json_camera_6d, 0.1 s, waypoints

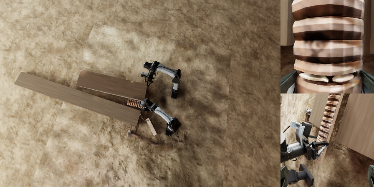R 72 -113 1118, -37 84 41, -14 -48 87, 98. L 62 148 1229, -33 9 94, 23 -96 18, 72. Camera 1339, 0 -21 -98
{"right": {"position": [0.072, -0.113, 1.118], "rotation": [-0.919, -0.261, -0.294, -0.140, -0.481, 0.866], "gripper": 0.098}, "left": {"position": [0.062, 0.148, 1.229], "rotation": [-0.914, -0.275, -0.297, 0.231, -0.957, 0.176], "gripper": 0.072}}

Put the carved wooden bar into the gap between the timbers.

{"right": {"position": [0.073, -0.113, 1.117], "rotation": [-0.919, -0.264, -0.293, -0.138, -0.481, 0.866], "gripper": 0.098}, "left": {"position": [0.069, 0.162, 1.282], "rotation": [-0.914, -0.284, -0.289, 0.233, -0.952, 0.200], "gripper": 0.032}}
